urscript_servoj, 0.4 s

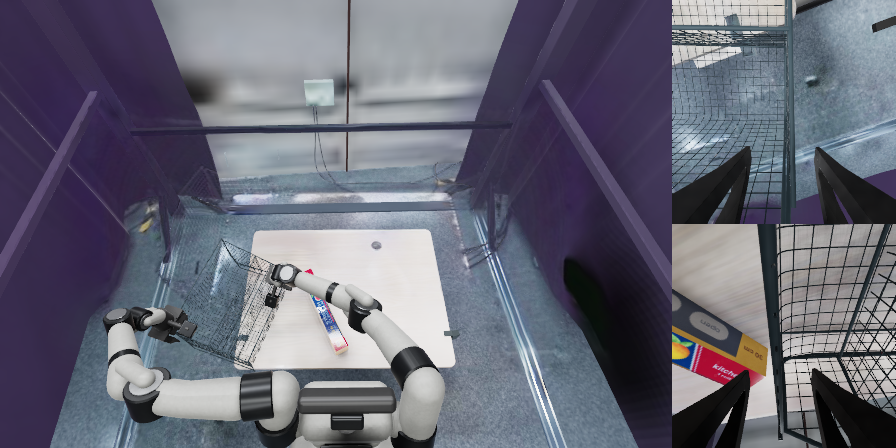R joints -56 -26 -70 -43 -52 -6 -74, 479 221 103, 26 -9 -96, 32 95 0, 46. L joints -69 87 -82 -64 -2 -55 -59, 252 529 202, -4 -16 -99, -95 32 -1, 48. Camera -94 8 1323, 57 2 -82, 1 -100 -2
servoj([-0.9705, -0.4500, -1.2226, -0.7460, -0.9054, -0.1034, -1.2941]) # right
rq_move(124) # right
servoj([-1.2117, 1.5194, -1.4270, -1.1210, -0.0364, -0.9642, -1.0250]) # left
rq_move(120) # left

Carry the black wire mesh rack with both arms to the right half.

servoj([-0.9679, -0.4524, -1.2220, -0.7411, -0.9167, -0.1158, -1.2906]) # right
rq_move(120) # right
servoj([-1.2005, 1.5121, -1.4285, -1.1175, -0.0372, -0.9627, -1.0254]) # left
rq_move(119) # left
